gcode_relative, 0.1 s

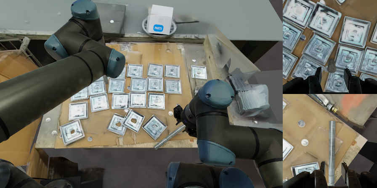R 224 -212 116, 0 -1 -100, -87 -50 0, 34. L 520 114 136, 1 0 -100, -35 94 0, 46. Camera 74 1 752, 44 -8 -89, -10 -99 4

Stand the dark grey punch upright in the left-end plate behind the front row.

T1 G91 G1 X0.0 Y0.0 Z0.0 A0.0 B0.0 C0.0 S33.9
T2 G91 G1 X0.4 Y-0.3 Z0.2 A0.0 B0.0 C0.0 S46.4
